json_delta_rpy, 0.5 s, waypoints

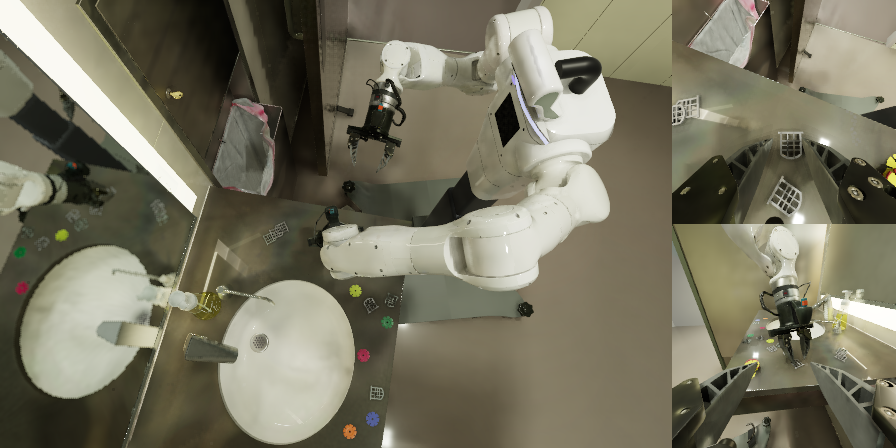R 355 -17 142, 36 90 -26, 93 -37 0, 58. L 455 123 22, 3 -42 -91, -99 -13 2, 39. Camera 479 437 1071, -3 -31 -95, -100 10 0

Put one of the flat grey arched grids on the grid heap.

{"right": {"position": {"x": -1.8, "y": 0.8, "z": 0.0}, "rotation": {"roll": 0.1, "pitch": 0.0, "yaw": 0.1}}, "left": {"position": {"x": -3.8, "y": 0.7, "z": -6.3}, "rotation": {"roll": 0.0, "pitch": -0.5, "yaw": 0.7}, "grip": 0.45}}
